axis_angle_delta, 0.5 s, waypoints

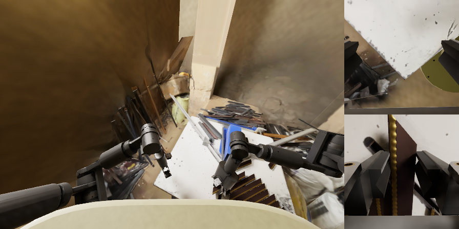R 371 -266 128, 0 -1 -100, 93 38 0, 28. L 450 31 194, 6 -16 -98, -92 -39 0, 78. Base. Camera 113 -1 840, 80 -1 -60, -1 -100 1

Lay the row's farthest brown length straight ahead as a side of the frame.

right position: 0.0 0.0 2.7; rotation: -0.09 0.49 -0.87 0.1; gripper: 1.9
left rotation: 0.49 -0.21 0.85 0.1
base: 0.0 0.0 0.0
